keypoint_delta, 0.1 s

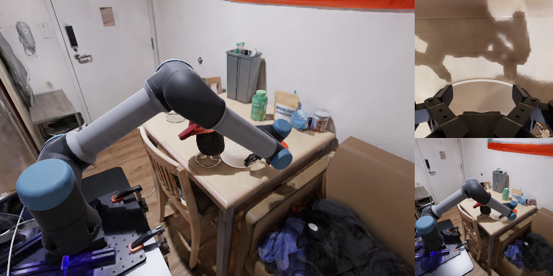R 231 731 861, -25 91 33, -81 -1 -59, 85. Camera 754, 0 56 83, 100 0 0

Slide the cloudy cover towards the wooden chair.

R500487501498500498505501503
